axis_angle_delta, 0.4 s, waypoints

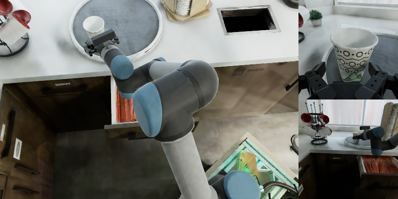R 811 -2 98, 92 -15 -37, -16 -99 0, 85. Camera 124 278 918, 34 -29 -90, -65 -76 0

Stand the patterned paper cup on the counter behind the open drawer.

position: 0.6 -1.2 -1.2; rotation: 0.28 0.04 -0.96 0.9
